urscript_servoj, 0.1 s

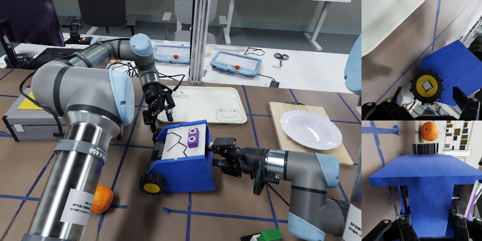R joints 84 -55 143 -217 -24 -146, 441 -41 111, 36 87 -32, 2 34 94, 61. L joints -93 -159 -31 -145 68 45, 589 111 71, -85 -35 -39, -7 -65 75, 88. Camera -30 24 642, 76 3 -65, 7 -100 4
servoj([1.4595, -0.9575, 2.5004, -3.7923, -0.4179, -2.5447]) # right
rq_move(76) # right
servoj([-1.6149, -2.7689, -0.5380, -2.5277, 1.1816, 0.7905]) # left
rq_move(0) # left

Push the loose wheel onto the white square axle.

rq_move(190) # right
servoj([-1.5849, -2.6123, -0.6805, -2.3712, 1.2427, 0.7000]) # left
